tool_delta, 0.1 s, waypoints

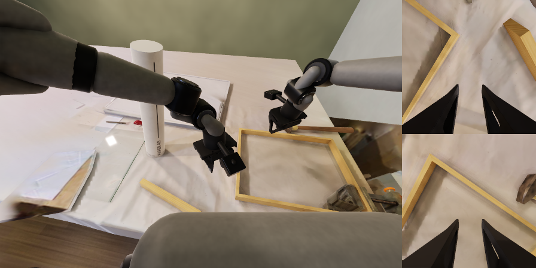R 277 407 426, -6 98 19, 93 -2 38, 35. L 49 410 269, 11 98 -17, -91 3 -41, 35. Base. Camera 495, 1 71 70, 100 -1 0

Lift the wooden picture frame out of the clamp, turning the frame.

R482510502498500503501 L496490500499499505502 B500500500
